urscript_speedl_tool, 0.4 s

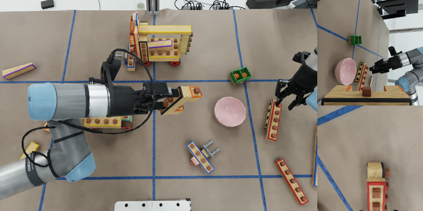R 470 714 268, -15 91 -39, 94 0 -35, 46. L 32 515 208, 89 42 19, 41 -91 8, 78. Camera 805, 0 94 35, 100 0 0

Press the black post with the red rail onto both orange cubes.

speedl(in_tool([0.004, 0.000, 0.098, 0.00, 0.00, 0.00]), a=5) # right
rq_move(123) # right
speedl(in_tool([-0.002, -0.027, -0.002, 0.03, -0.20, 0.91]), a=5) # left
rq_move(145) # left
